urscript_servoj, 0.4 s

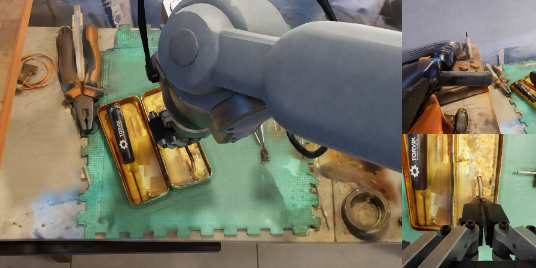R joints 17 74 -84 68 137 -41 39, 544 -23 38, 9 4 -99, 36 -93 0, 6. L joints 102 -64 -28 -127 -19 6 -9, 419 224 221, 96 -11 -27, -12 -99 -2, 100. Camera 297 1 705, 36 -6 -93, -2 -100 6
servoj([0.3032, 1.2925, -1.4747, 1.1850, 2.3840, -0.7107, 0.6835]) # right
rq_move(240) # right
servoj([1.7731, -1.1253, -0.4852, -2.2115, -0.3243, 0.1092, -0.1520]) # left
rq_move(0) # left

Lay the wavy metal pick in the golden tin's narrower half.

servoj([0.2905, 1.3029, -1.4777, 1.1691, 2.3764, -0.7031, 0.6768]) # right
rq_move(255) # right
